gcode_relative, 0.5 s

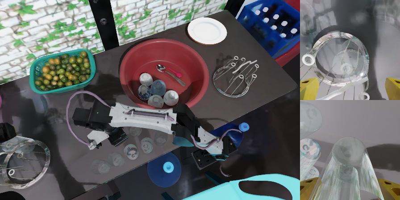R 243 71 119, -1 1 -100, 98 20 0, 62. L 361 445 222, 19 2 -98, 5 -100 -1, 76. Camera 41 4 808, 37 -17 -91, -41 -91 0

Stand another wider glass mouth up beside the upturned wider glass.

T1 G91 G1 X0.0 Y0.6 Z0.5 A0.0 B-0.1 C-0.1 S50.8
T2 G91 G1 X0.1 Y-0.1 Z0.1 A-0.2 B0.2 C0.0 S75.8
